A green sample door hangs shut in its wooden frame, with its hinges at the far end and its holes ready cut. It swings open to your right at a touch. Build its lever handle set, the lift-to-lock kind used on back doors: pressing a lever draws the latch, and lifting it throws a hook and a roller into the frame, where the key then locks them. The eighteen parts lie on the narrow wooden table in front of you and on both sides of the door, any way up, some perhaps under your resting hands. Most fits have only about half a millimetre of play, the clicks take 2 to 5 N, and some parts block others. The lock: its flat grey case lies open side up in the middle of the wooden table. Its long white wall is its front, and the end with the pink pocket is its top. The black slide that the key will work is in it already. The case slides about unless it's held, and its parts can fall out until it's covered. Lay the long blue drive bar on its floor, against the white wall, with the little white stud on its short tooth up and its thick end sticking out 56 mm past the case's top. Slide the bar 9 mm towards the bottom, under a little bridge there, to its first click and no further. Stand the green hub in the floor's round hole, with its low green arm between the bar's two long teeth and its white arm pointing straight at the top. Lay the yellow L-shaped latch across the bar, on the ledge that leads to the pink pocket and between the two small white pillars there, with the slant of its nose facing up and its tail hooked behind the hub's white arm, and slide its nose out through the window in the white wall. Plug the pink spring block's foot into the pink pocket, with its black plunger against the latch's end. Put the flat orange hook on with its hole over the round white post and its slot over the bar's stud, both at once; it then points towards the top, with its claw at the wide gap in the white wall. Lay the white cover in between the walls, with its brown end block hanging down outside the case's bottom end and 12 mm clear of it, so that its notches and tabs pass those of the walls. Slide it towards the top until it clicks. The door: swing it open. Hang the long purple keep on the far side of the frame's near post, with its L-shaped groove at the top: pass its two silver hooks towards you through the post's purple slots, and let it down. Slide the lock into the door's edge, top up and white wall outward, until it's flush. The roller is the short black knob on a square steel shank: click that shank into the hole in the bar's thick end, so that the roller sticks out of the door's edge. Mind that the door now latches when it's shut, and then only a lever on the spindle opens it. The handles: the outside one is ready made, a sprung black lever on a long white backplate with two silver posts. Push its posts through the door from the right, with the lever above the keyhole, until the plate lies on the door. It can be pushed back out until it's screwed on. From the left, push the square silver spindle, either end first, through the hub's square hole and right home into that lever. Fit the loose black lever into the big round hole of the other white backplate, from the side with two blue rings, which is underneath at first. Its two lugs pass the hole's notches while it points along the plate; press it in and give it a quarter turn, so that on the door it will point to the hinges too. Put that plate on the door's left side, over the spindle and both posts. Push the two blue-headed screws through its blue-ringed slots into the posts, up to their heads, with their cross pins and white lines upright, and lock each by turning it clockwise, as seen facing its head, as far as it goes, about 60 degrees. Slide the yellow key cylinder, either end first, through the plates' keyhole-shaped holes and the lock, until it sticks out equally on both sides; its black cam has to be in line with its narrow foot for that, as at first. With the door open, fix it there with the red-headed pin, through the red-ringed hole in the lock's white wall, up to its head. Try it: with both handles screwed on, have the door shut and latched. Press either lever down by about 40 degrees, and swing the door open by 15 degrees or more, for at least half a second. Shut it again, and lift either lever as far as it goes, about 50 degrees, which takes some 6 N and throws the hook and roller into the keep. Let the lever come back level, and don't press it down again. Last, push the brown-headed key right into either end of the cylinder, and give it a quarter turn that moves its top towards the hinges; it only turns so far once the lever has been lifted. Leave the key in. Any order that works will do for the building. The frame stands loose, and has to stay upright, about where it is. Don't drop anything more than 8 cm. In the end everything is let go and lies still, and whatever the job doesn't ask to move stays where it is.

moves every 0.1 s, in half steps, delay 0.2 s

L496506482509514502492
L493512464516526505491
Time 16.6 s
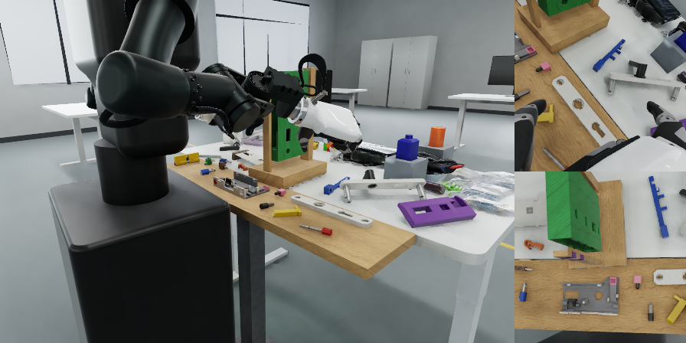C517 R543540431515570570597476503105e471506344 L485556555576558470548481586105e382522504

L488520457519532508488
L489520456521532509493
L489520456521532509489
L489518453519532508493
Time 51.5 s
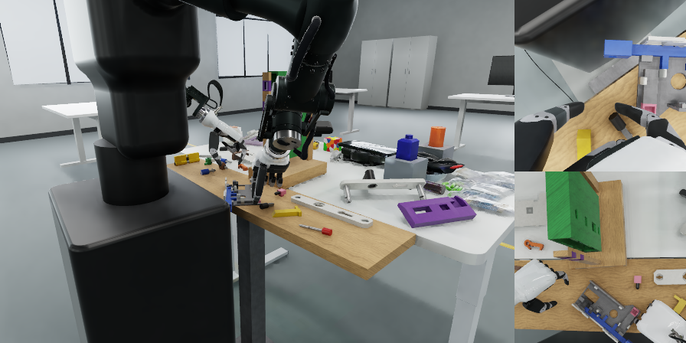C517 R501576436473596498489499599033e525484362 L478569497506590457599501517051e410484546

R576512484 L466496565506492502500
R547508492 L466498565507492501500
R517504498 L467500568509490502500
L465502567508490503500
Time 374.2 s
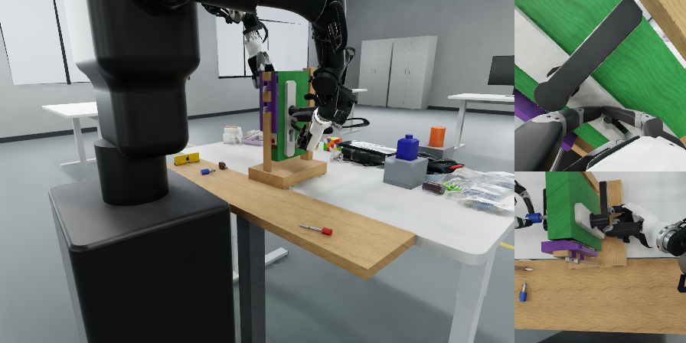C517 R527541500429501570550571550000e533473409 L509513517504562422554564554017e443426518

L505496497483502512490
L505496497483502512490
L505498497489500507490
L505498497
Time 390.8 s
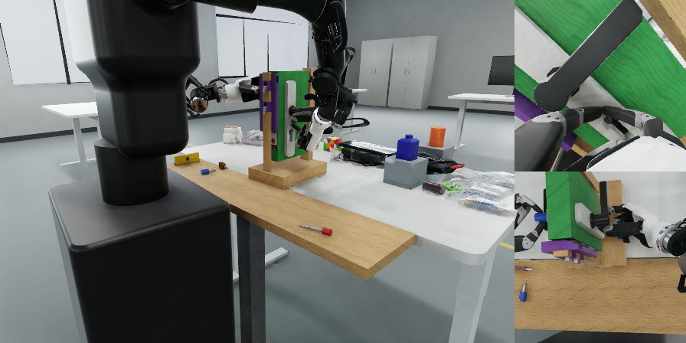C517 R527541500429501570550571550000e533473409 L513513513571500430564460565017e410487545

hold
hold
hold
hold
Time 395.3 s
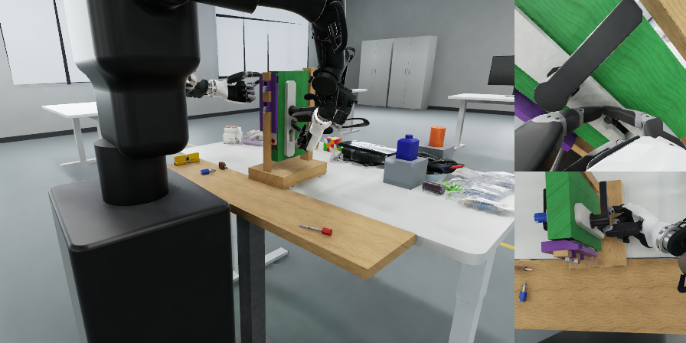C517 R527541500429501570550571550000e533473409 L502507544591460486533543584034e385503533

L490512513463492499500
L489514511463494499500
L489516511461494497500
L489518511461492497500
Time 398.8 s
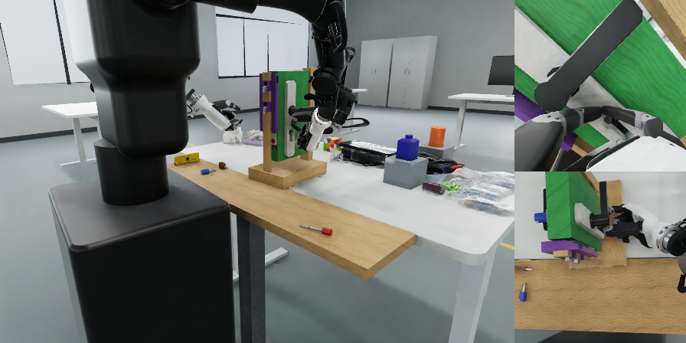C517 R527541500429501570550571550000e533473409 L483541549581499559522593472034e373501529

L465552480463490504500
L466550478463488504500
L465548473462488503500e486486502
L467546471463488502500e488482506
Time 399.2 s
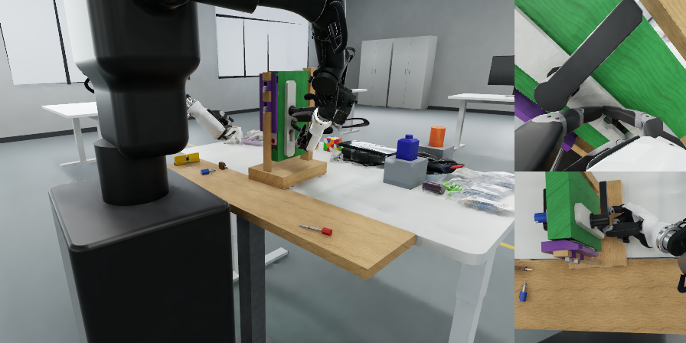C517 R527541500429501570550571550000e533473409 L477551545577517562522583450034e370499528

L465544473465490503500
L465542470462488503500
L466542468462488503500
L468540467465488503500
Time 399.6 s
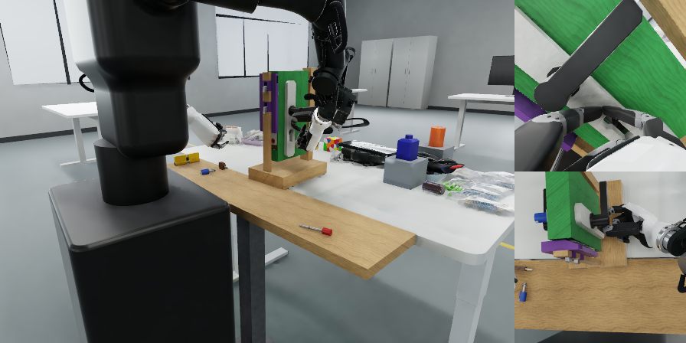C517 R527541500429501570550571550000e533473409 L471559539572534561527567431034e368498527

L469536465465486503500
L469534465463484502500e493492499
L470532466463484502500e493490502
L469534468466486501500
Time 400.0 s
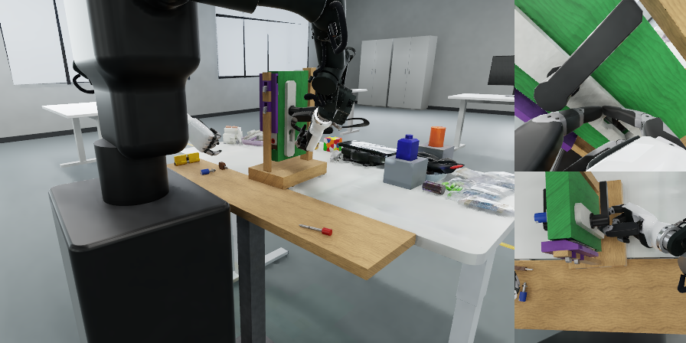C517 R527541500429501570550571550000e533473409 L465566532566551556533547418034e366498525

L472530465466484501500
L470532464465484503500
L482518478479490501500e497496500
L482516484482490501500e498494503
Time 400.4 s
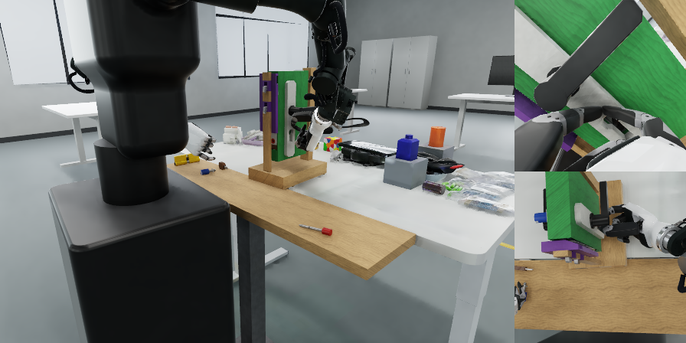C517 R527541500429501570550571550000e533473409 L460572525560564548543525413034e364498524

L484516482479490501500
L482518481480490502500
L488512486489492501500
L491508488490494500500
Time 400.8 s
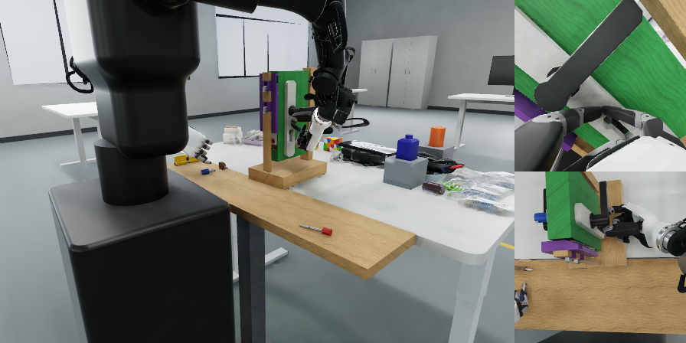C517 R527541500429501570550571550000e533473409 L457575521556571542549512414034e364498523

L490510490489494501500
L489512489489494501500
L489510489489494501500
L489510489489492501500
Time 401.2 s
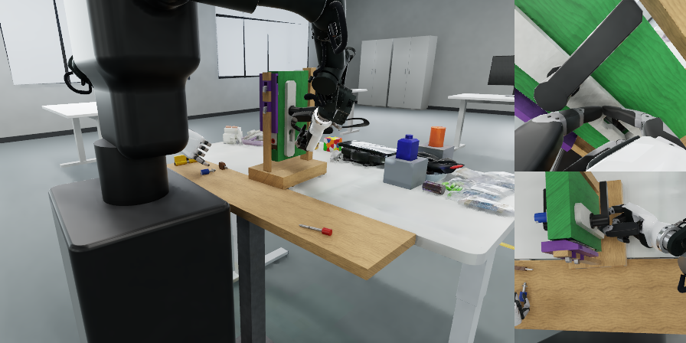C517 R527541500429501570550571550000e533473409 L456577519554574539553506415034e363498522

L489510489489492501500
L492508491492496501500
L495504493
hold
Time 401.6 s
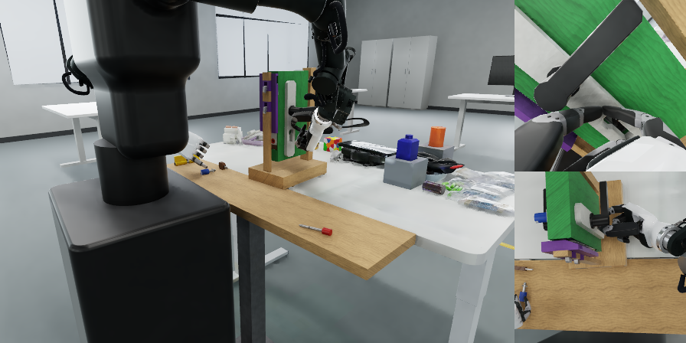C517 R527541500429501570550571550000e533473409 L454578517552577536556500417034e362499521

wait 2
L500506500
L502512501
L503514502
L505512504
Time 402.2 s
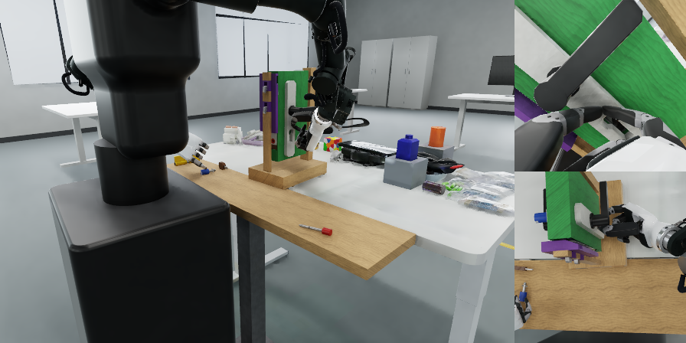C517 R527541500429501570550571550000e533473409 L454579516552578535557499418034e363500520

L505512504
L505514504
L503508502
L503506502
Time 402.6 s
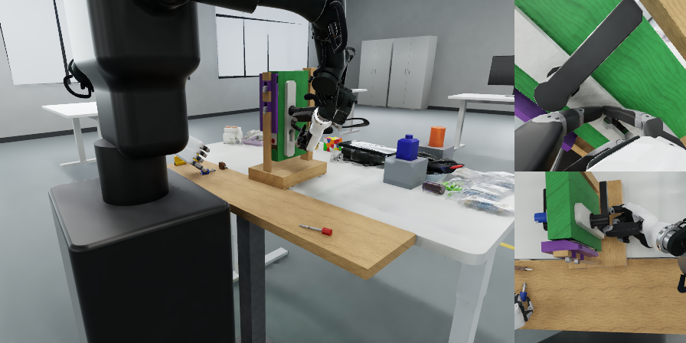C517 R527541500429501570550571550000e533473409 L454582517552578535557499418034e364501520

L503508502
L503506502
hold
hold
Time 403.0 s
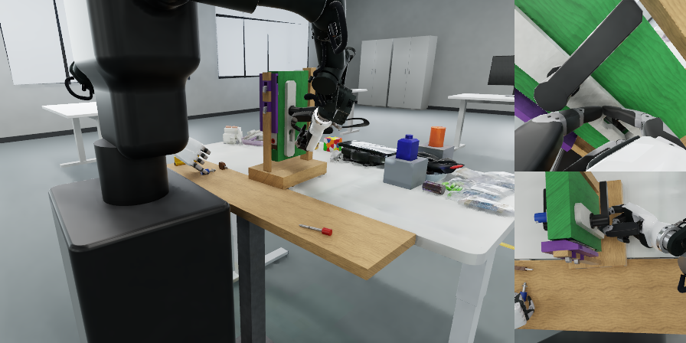C517 R527541500429501570550571550000e533473409 L455583517552578535557499418034e365503519

hold
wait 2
L500500500500500500463
L500500500500500500463
L500500500500500500488
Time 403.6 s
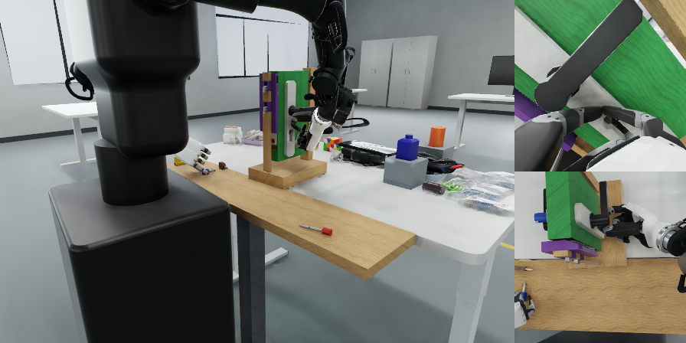C517 R527541500429501570550571550000e533473409 L455584517552578535557499418026e365503519

L500500500500500500488
L500500500500500500488
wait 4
L504472501503502500490
R501500498 L509444502506506499490
L519452505511518499490
L528476507517528498490
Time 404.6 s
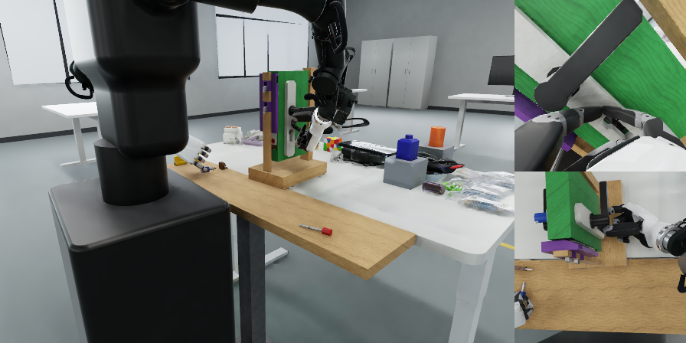C517 R527541500429501570550571550000e533473409 L456580517553577536556500417017e365502521

L537484511521532496490
L539486513521530496490
L539486513521530496490e542488543
L539486513520530498490e547484547
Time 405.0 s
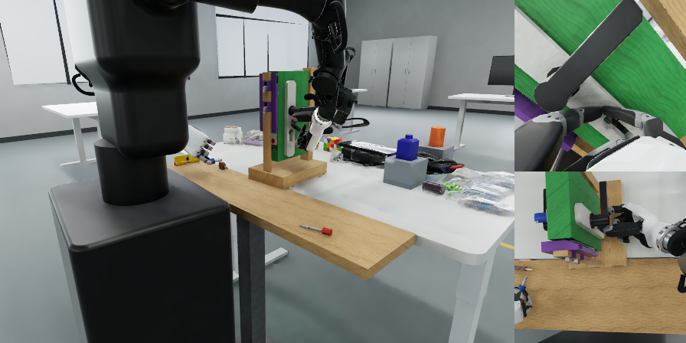C517 R527541500429501570550571550000e533473409 L461575518561572534539510408017e368499526

L539486515522532497490
L540486514522532497490
L540486511521530496490
L540486511521530496490e553478536
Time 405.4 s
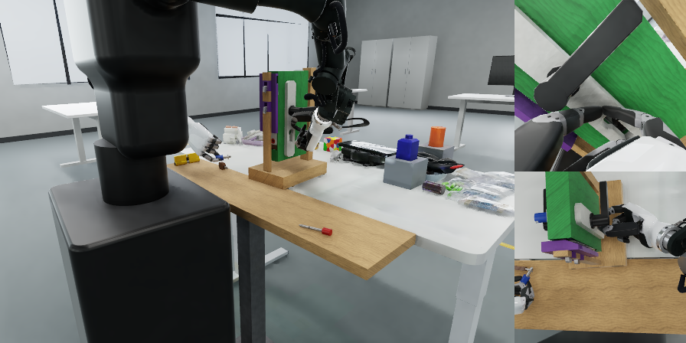C517 R527541500429501570550571550000e533473409 L469572520569566529518523404017e376497533

L540486511520530498490e561466545
L539484515522532497490
L540484514521530496490
L540486514521530496490
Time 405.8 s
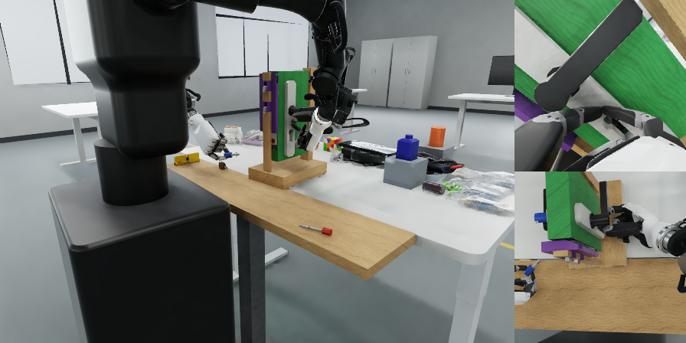C517 R527541500429501570550571550000e533473409 L476570522576561522498536407017e387494540

L541484512521532496490
L541484512522532497490
L541484512522532497490
L541484512521530496490
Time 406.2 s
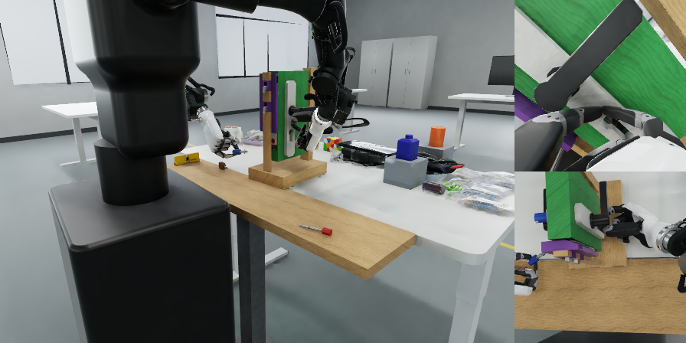C517 R527541500429501570550571550000e533473409 L483568524581557513479549416017e400487545

L540484514521530496490
L540484511521532496490
L541484509521530496490
L538486510518526496490
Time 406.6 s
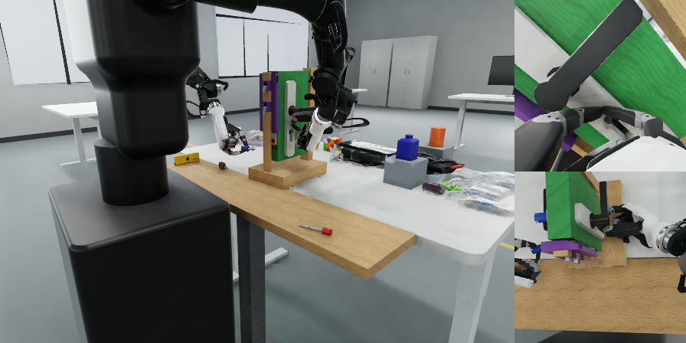C517 R527541500429501570550571550000e533473409 L491565525584554502462561431017e413480547

L528490507512518497490
L521494499507510498490
L516498492503506500490e535478492
L515498491503504500490e536474490
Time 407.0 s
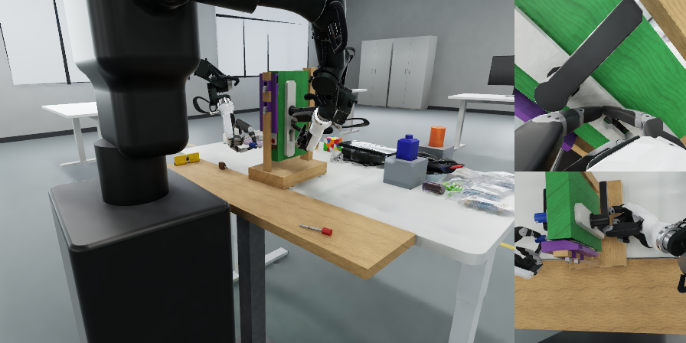C517 R527541500429501570550571550000e533473409 L497563527585553494454569445017e423475545

L512498497506504499490
L512498494
L511498493
L512498494503502500490e523486490
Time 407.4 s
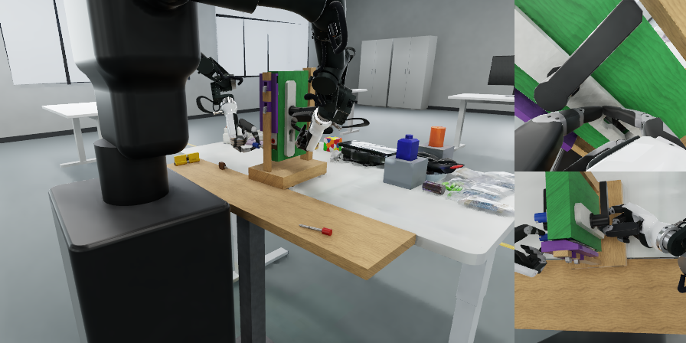C517 R527541500429501570550571550000e533473409 L500563525585553493452570447017e428472544

L511498496e526482490
L507498498
hold
hold
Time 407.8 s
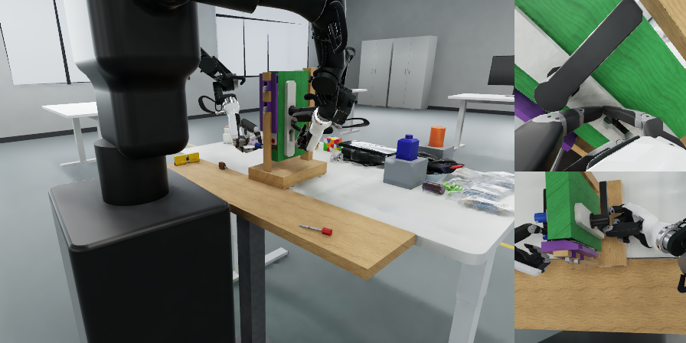C517 R527541500429501570550571550000e533473409 L502562524585553493451571449017e431471542

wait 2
L508500493
L514500488502498501490
L516498487
L513498487
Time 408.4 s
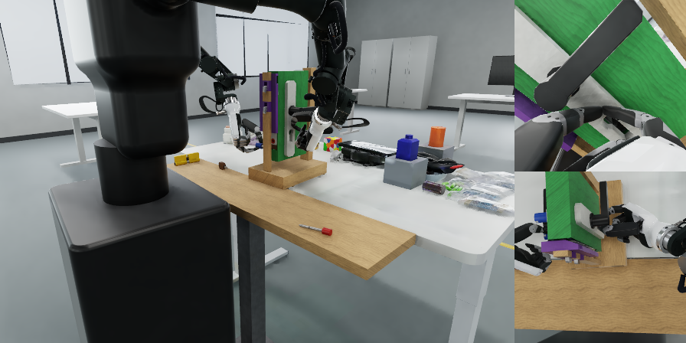C517 R527541500429501570550571550000e533473409 L503562523585553493452571449017e433470542

L509500489500498503490e523486487
L510500490e526484487
L511500493
L508500493
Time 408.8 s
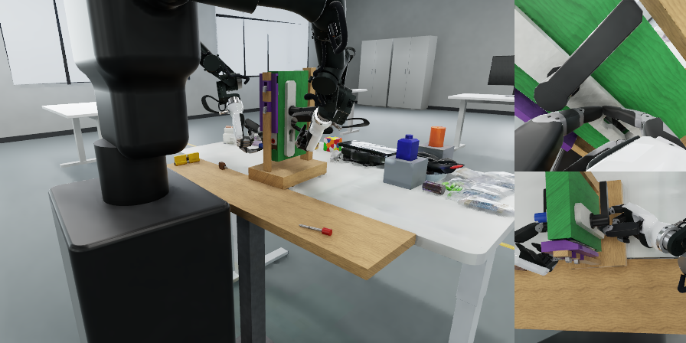C517 R527541500429501570550571550000e533473409 L505562521584554494452570448017e435470540

L505500497
hold
hold
hold
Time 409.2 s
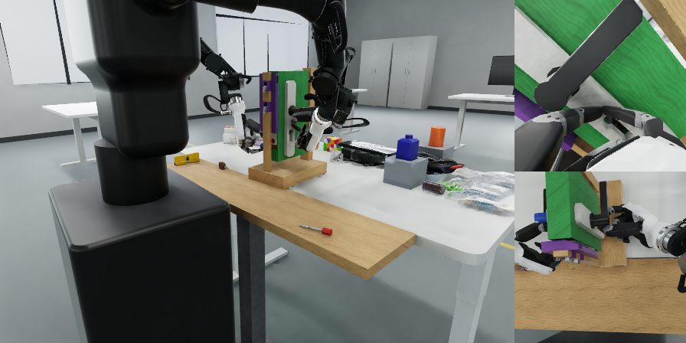C517 R527541500429501570550571550000e533473409 L507562520584554495451571449017e438469539

hold
L504500495
L506500492
L506500492
L504498495
L504498498e515486491
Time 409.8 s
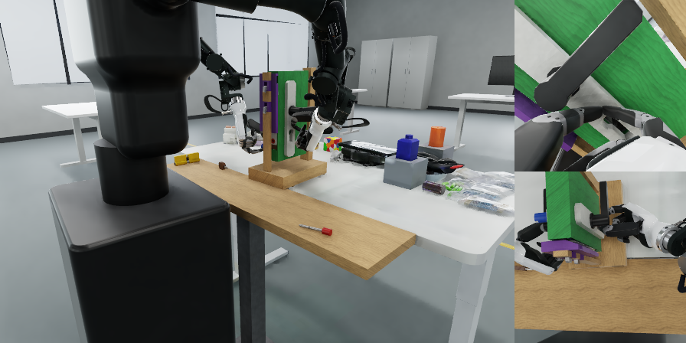C517 R527541500429501570550571550000e533473409 L507562519584554495451571449017e438469539

L504500495e516486490
L502500497
L502500497
L505500497
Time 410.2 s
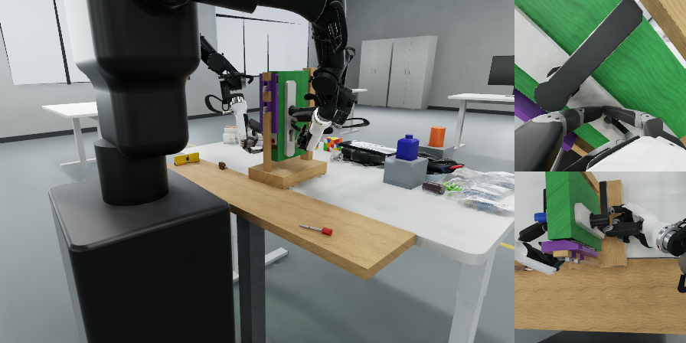C517 R527541500429501570550571550000e533473409 L508562518584554495451570448017e440467537

L504500495
L504500495
L504500495e512492491
L505500494e513492490
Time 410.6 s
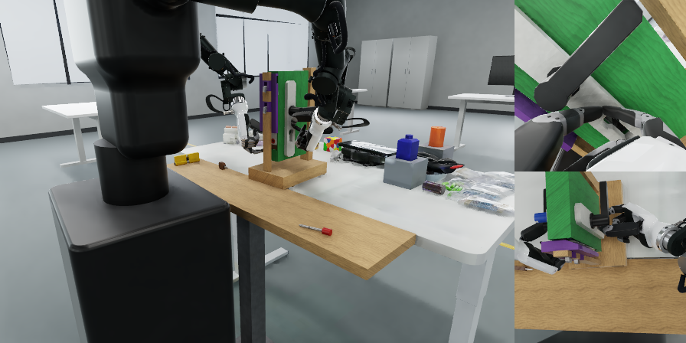C517 R527541500429501570550571550000e533473409 L509562517584554495451571449017e441467537

L505500494
L505500494
L503500492
L502500494
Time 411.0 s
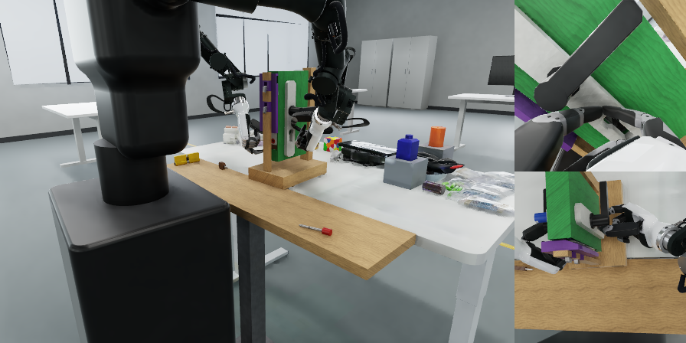C517 R527541500429501570550571550000e533473409 L510562517584554495451571449017e443467536

L502500494
L505500494
L506500492
L506498492
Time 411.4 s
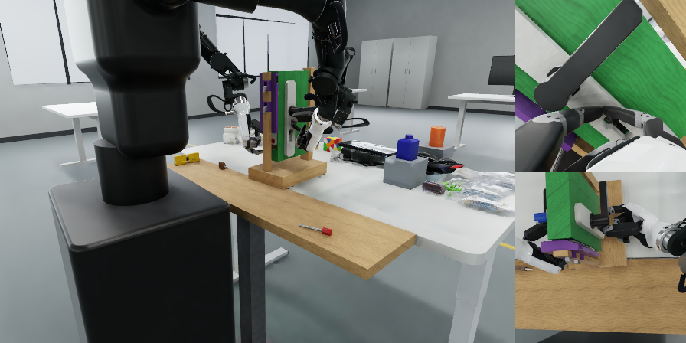C517 R527541500429501570550571550000e533473409 L511562516584554495451571449017e443467535

L506498492
L507500491
L507500491
L507498491
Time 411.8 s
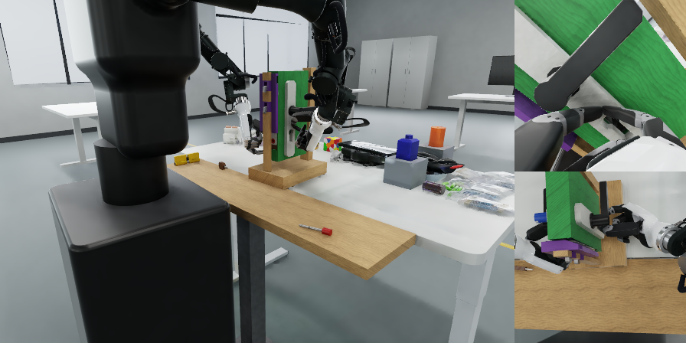C517 R527541500429501570550571550000e533473409 L512562515584554495451571449017e444467535

L506498492
L506498492
L506498492
L506498492
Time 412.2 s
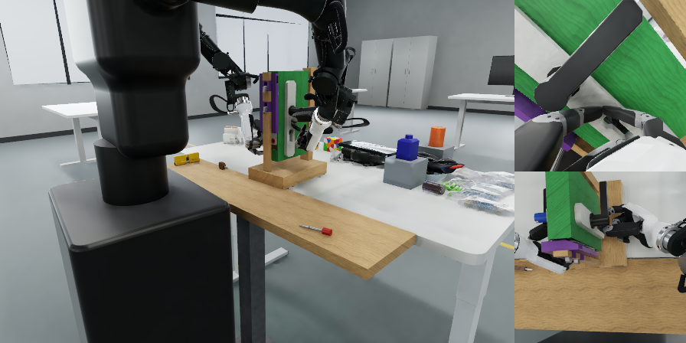C517 R527541500429501570550571550000e533473409 L513562514584554495451571449017e445467534

L505496494
L505496491
L505496491
L503496492
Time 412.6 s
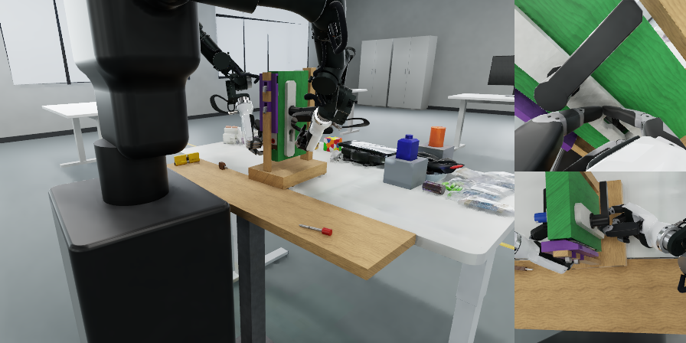C517 R527541500429501570550571550000e533473409 L513562513584555495451571449017e445467534

L503496492
L503496492
L503496492
L505496494
L505496494
L503496492
L504496495506500489490
L502496497516500482490
L502496494519500479490
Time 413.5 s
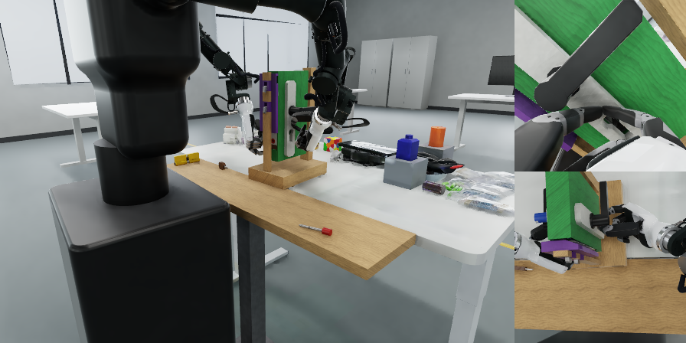C517 R527541500429501570550571550000e533473409 L513562513584554496452572450017e445467534

L502496494519500479490
L502496494519500479490
L502496494519500479490
L502496494519500479490
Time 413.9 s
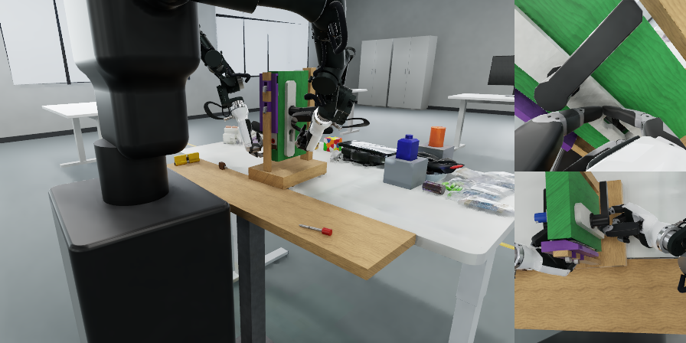C517 R527541500429501570550571550000e533473409 L513562513591542503463584461017e443465536

L504496495517502478490
L504496495508502486490
L502496494
L504496495
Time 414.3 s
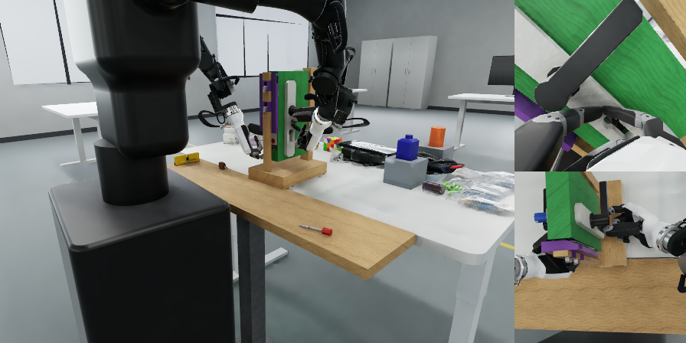C517 R527541500429501570550571550000e533473409 L513562513595529508474593473017e442466536

L504496495
L504496495
L504496495
L502496497
L502496497
L502498497509500489490
L502498497516500482490
L501498496519500479490
